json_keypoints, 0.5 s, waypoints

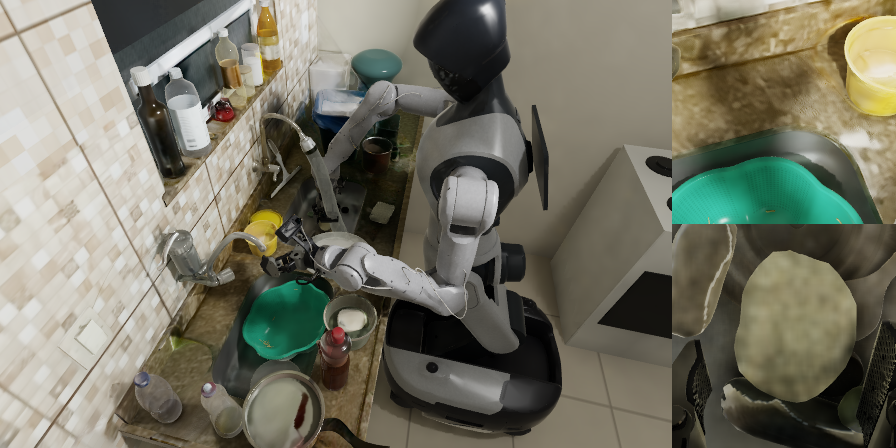R 443 -95 21, -4 14 -99, 97 25 0, 74. L 455 352 341, 93 -24 -28, -26 -96 -2, 121. Camera 136 983 1129, 17 -69 -71, -97 -25 1
{"right": {"points": [447.1, -112.2, 139.6, 397.1, -107.1, 20.9, 488.0, -83.2, 20.9]}, "left": {"points": [343.5, 381.7, 374.7, 436.5, 284.5, 339.2, 473.2, 420.2, 342.5]}}

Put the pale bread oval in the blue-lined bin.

{"right": {"points": [447.4, -112.0, 139.6, 409.1, -103.7, 21.0, 476.2, -85.9, 20.9]}}
